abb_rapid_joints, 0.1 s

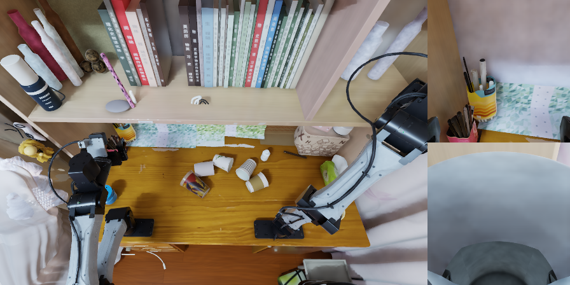R joints -47 85 139 -68 9 3, 201 -565 571, 54 -81 -23, -83 -55 -1, 68. L joints 9 24 37 -25 0 0, 241 344 299, 97 14 -21, 14 -99 0, 86. Camera -150 -37 911, 54 0 -84, 1 -100 1
T_ROB_R: MoveAbsJ [-46.8,84.8,139.0,-67.7,9.2,2.5], vmax, fine, tool0;
T_ROB_R: g_MoveTo 68.4;
T_ROB_L: MoveAbsJ [8.5,24.4,37.1,-24.9,0.5,0.2], vmax, fine, tool0;
T_ROB_L: g_MoveTo 86.1;

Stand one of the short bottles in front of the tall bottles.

T_ROB_R: MoveAbsJ [-43.1,97.3,150.7,-68.8,3.7,1.1], vmax, fine, tool0;
T_ROB_R: g_MoveTo 27.3;
T_ROB_L: g_MoveTo 87.0;
